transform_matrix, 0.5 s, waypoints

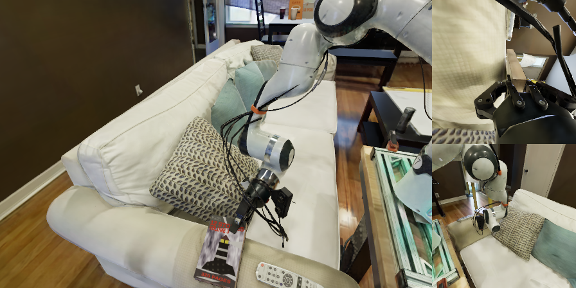R 463 222 372, 22 96 -18, -2 19 98, 30. Camera 336 594 961, 34 -74 -58, -92 -39 -4
matrix: -0.976 -0.018 0.215 0.463 0.208 0.187 0.960 0.222 -0.057 0.982 -0.179 0.372; gripper: 0.030

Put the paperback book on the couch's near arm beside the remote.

matrix: -0.982 -0.024 0.186 0.460 0.179 0.172 0.969 0.225 -0.055 0.985 -0.164 0.379; gripper: 0.000
